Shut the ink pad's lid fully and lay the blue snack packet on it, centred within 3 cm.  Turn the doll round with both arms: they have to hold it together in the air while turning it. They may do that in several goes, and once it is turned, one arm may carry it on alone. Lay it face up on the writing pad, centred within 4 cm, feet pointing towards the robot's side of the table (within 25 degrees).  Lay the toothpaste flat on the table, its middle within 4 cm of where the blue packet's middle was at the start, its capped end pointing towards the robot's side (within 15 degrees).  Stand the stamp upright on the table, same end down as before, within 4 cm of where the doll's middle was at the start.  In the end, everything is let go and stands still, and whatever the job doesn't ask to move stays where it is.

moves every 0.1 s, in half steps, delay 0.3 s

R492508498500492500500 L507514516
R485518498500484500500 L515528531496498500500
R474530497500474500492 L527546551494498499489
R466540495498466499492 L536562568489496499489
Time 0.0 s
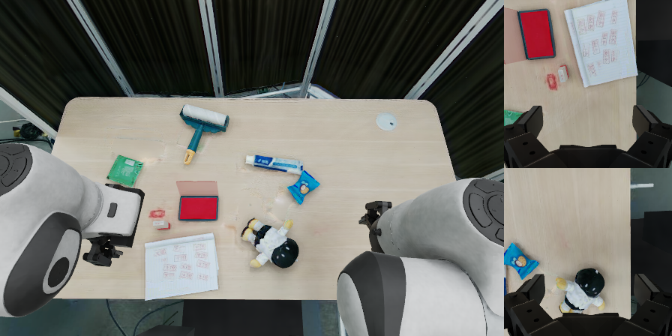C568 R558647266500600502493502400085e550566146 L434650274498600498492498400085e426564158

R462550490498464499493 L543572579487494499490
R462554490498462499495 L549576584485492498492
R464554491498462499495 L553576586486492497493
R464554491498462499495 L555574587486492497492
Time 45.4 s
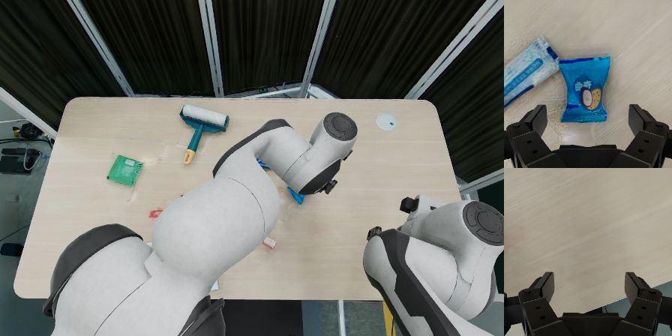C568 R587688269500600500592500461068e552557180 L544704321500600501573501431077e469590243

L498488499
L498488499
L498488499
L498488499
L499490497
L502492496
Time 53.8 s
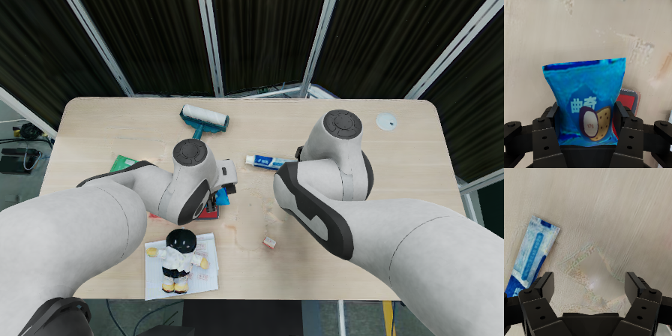C568 R537694319497600503529503404068e553566220 L466715309499600499521499402047e438570234

R443544590492538493500 L468480466501512498490
R450544582492534493500 L487480470501508498490
R462544573493530492500 L497480473501506498490
R472542562493526492500 L500482475
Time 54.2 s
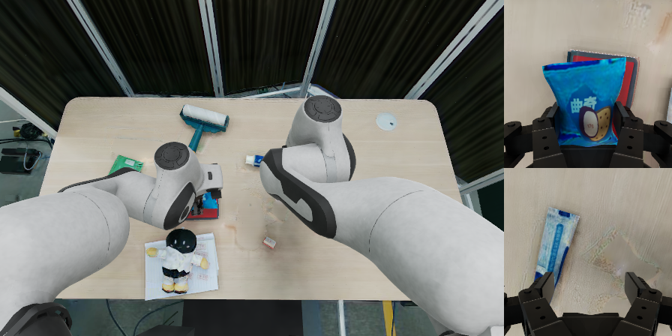C568 R529695327497600503515503401068e552570227 L459714308499600499515499401047e436568232

R482538554494522490500 L500482475
R486536547496518491500 L497482476
R491534541496516491500 L497482476
R492534535496514491500 L497482476
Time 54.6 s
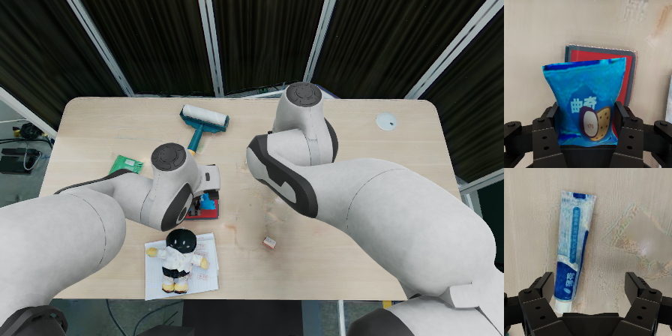C568 R521696335496600502502502400068e549575234 L459714307499600500514500401047e435568232

R494532531494514490500 L497482476
R494532531494512490500 L497482476
R494532531494512490500 L496484477
R497534530496512491500 L495486484
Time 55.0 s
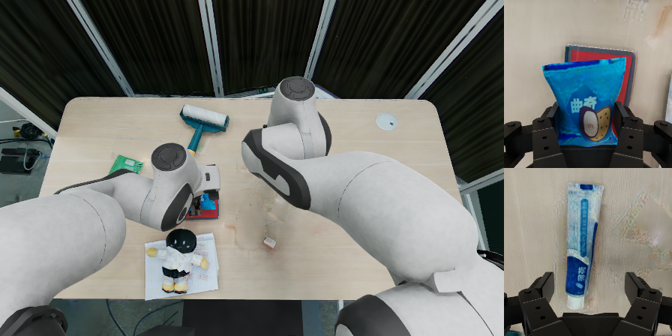C568 R518697339496600502497502400068e548578237 L459714307500600499514500401047e435568231

R500534525496510491500 L496492491
R505534519496508491500 L497498496
R507532516494506490500
R507532516494506490500
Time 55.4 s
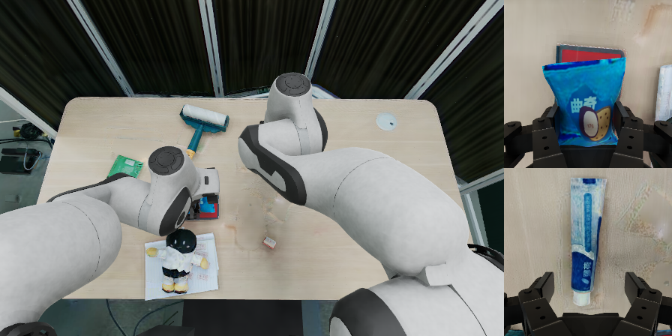C568 R516697341496600502493501400068e547579238 L459712304500600500512500401047e435566228

R506530515496506491500
R506530515496506491500
R506530515496506491500
R506530515496506491500
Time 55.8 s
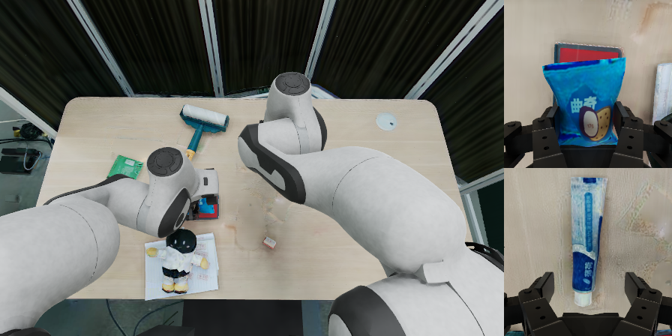C568 R516697341496600501493501400068e547580239 L458711304500600500512500401047e435566228

R506530515496506491500
R506530515496506491500
R506530515496506491500
R504528514496504491500
R501522514498502495500
R500512512
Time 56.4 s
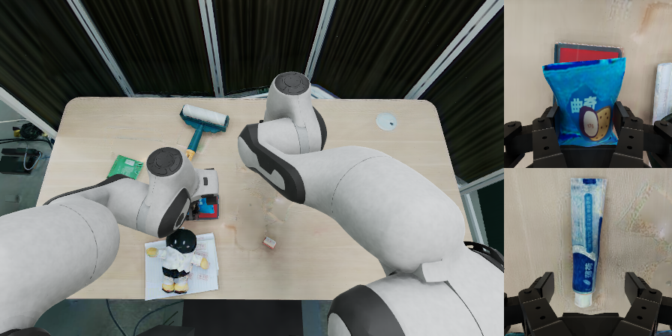C568 R517698341497600501492500400068e547581240 L458711304500600500512500401047e435566228

R502502508
R504496505
R505494503
R503496499
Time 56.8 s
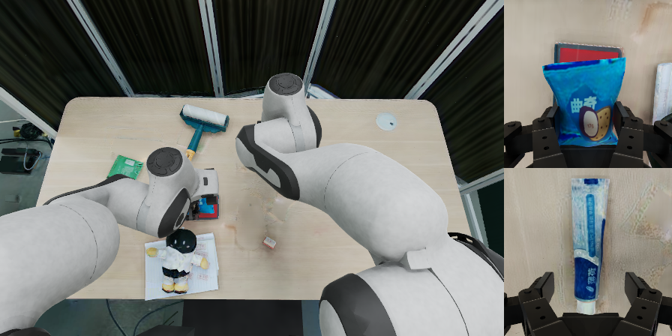C568 R517702343499600499491499400068e546583242 L458711304500600500512500401047e435566228

R503496499
R501496498
R501496498
R502498496
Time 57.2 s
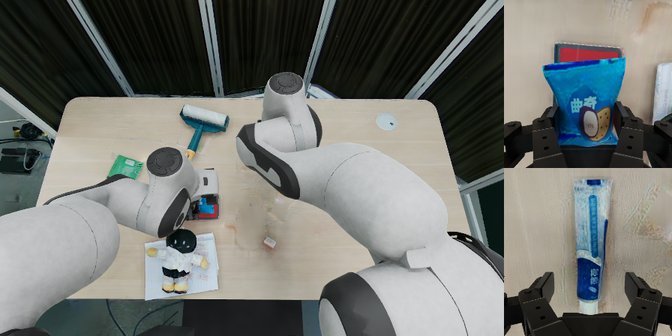C568 R517702343499600500491500400068e546583242 L458712304500600500512500401047e435566228

R502498496
R502498496
R502498496
R502498496
R502498496
R502498496
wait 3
